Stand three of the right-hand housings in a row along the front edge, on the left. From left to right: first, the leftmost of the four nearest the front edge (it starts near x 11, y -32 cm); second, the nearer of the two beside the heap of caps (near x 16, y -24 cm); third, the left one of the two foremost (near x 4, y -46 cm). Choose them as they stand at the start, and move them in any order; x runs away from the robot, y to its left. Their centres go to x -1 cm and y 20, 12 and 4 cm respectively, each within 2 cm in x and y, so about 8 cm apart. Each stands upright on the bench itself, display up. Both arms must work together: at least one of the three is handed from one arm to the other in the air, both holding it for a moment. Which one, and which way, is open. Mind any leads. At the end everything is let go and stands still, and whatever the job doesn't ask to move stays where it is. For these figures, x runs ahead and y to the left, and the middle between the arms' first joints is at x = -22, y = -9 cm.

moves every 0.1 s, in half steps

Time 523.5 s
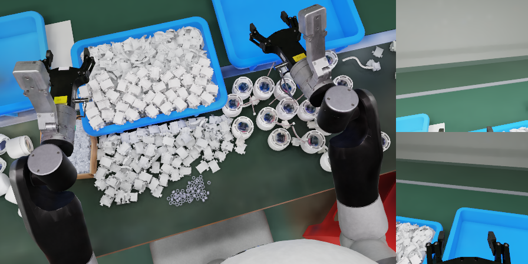C575 R538677359462528588592501540070e590700239 L430671337493524597600502507069e440698207

R502508488501486494500 L512506488498508500500
R504514474500472490500 L526512476498516502500
R517518472500472486500 L535520461495524503500
R516518474500472486500 L542526452493528503500
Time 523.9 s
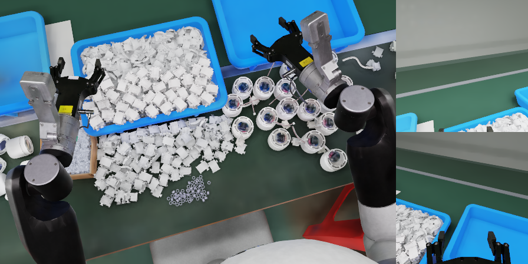C575 R537679354447530579582495557070e602696238 L437673331507526596600502492069e435697202

R513518482500480490500 L526520462495520503500
R515516484500480490500 L530520462495522503500
R508518475500474488500 L542522454495528503500
R515514484500482490500 L530520462495520503500
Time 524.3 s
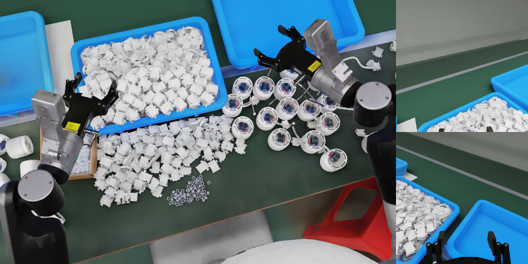C575 R538681350438534570572490569070e612690238 L444677324522529593597503476069e429695193

R511514482500480490500 L530522462493520503500
R508516475500472488500 L542522454493528503500e458472461
R513514484500480490500 L530520464495522503500e465474468
R511514483500480490500 L530522462495522505500
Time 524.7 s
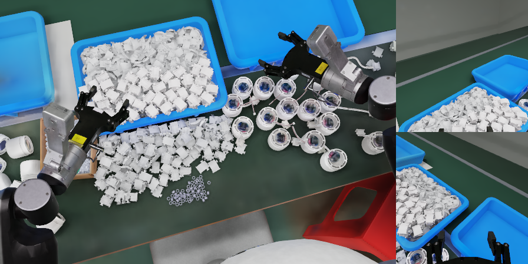C575 R540684345428539558557485581070e620683239 L452681315538533586591504458069e422690186

R506516475500472490500 L544524454495528503500
R511514483499480492500 L534520463495522503500
R511514483500480490500 L534522463493522503500
R506516475500474488500 L546524453494528501500
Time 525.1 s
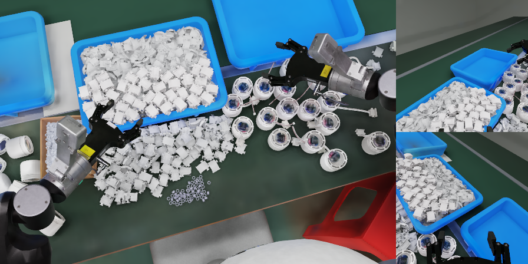C575 R541687340422544544540482590070e625677241 L461685307552537577582504442069e417685182

R509512483502480490500 L535522461496522501500
R509512483501480492500 L536524463493522503500
R508514477500474490500 L545526457493528503500
R508510485502480490500 L534520467495522503500
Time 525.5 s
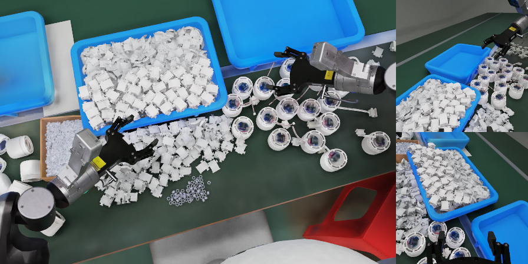C575 R542690335418549530523480595070e628672244 L469690298565540565570503428069e413682181

R508510485502478490500 L535524469495524503500
R508514475500472488500 L546526463493530503500
R508508485502480490500 L535522473495522503500
R508508487501482492500e511468518 L536522475498520502500
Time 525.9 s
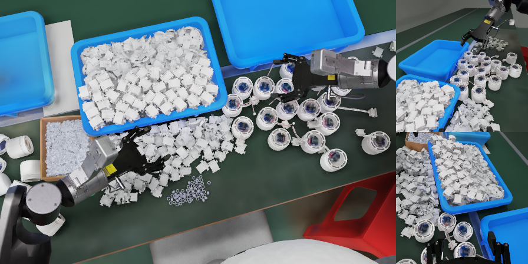C575 R543692331418555517505478598070e629668248 L477694292574543551556502417069e410679183

R507514479502476490500e511464522 L549528469496526501500
R511510483502478490500 L545526473496522501500
R508508485501480492500 L546524479498518500500
R507510483499480492500 L556530477500518500500
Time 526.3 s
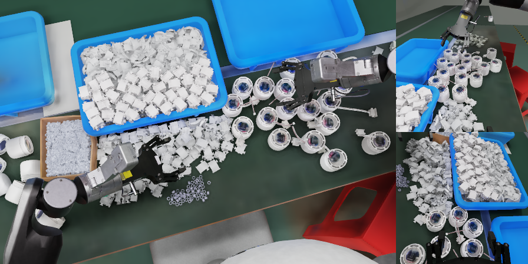C575 R545695326420560503488479597070e630664252 L487700286581545538542500409069e410680187

R503510482499478492500e502470525 L563532476500520498500
R501504492501486496500e509464518 L539518484500512498500
R509504493503488492500 L538520490500510498500
R507510481502480490500 L553528488500516498500
